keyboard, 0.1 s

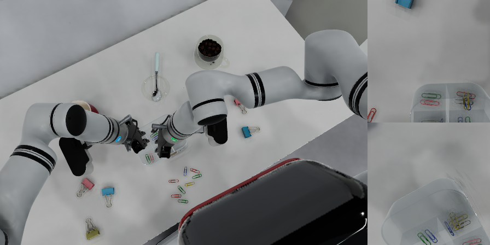R -68 741 181, -33 94 -1, 2 -1 -100, 17. L -112 740 203, 31 94 17, -47 -1 88, 18. Camera 806, 0 95 32, 100 0 0

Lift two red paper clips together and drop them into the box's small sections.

R> d6 s3 e1 l1 L> d4 s6 e1
